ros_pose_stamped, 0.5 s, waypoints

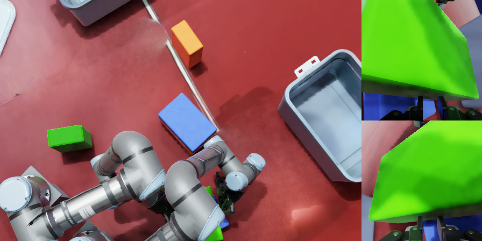R 437 -420 148, -75 -10 -65, 45 64 -62, 24. L 301 -323 148, 9 -83 -56, -38 -54 75, 24. Camera 329 -302 2411, 13 11 -99, 67 -74 0
right_pose: {position: {x: 0.4366, y: -0.4201, z: 0.1482}, orientation: {x: -0.365, y: -0.832, z: 0.215, w: 0.358}}
right_gripper: {position: 0.0236}
left_pose: {position: {x: 0.3007, y: -0.3227, z: 0.1476}, orientation: {x: 0.869, y: -0.152, z: 0.131, w: 0.452}}
left_gripper: {position: 0.0241}

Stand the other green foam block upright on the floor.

right_pose: {position: {x: 0.4719, y: -0.4606, z: 0.1895}, orientation: {x: -0.487, y: -0.813, z: 0.034, w: 0.319}}
left_pose: {position: {x: 0.3800, y: -0.3283, z: 0.1830}, orientation: {x: 0.846, y: -0.356, z: 0.149, w: 0.369}}
left_gripper: {position: 0.0242}
